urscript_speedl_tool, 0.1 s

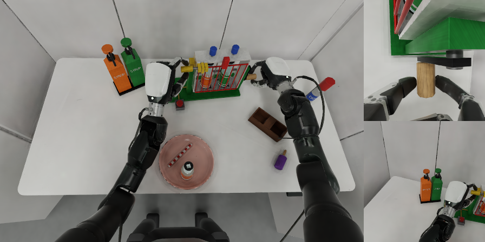R 305 641 479, -29 91 30, -10 -34 94, 21, tips 6 129 182, 7 172 177, 0 118 110, -25 125 117, -49 124 113. L 28 506 407, 63 38 68, -6 -85 53, 18, tips 3 132 187, 4 167 183, 10 119 114, 34 124 118, 58 125 113. Camera 717, 3 92 40, 100 -3 0

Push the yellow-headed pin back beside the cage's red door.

speedl(in_tool([0.000, 0.000, 0.000, 0.00, 0.00, 0.00]), a=5) # right
rq_move(249) # right
set_thumb([0.000, 0.000, 0.000]) # right
set_index([0.000, 0.000, 0.000]) # right
set_middle([0.000, 0.000, 0.000]) # right
set_ring([0.000, 0.000, 0.000]) # right
set_little([0.000, 0.000, 0.000]) # right
speedl(in_tool([0.042, -0.002, -0.047, 0.00, 0.00, 0.00]), a=5) # left
rq_move(255) # left
set_thumb([0.000, 0.000, 0.000]) # left
set_index([0.000, 0.000, 0.000]) # left
set_middle([0.000, 0.000, 0.000]) # left
set_ring([0.000, 0.000, 0.000]) # left
set_little([0.000, 0.000, 0.000]) # left
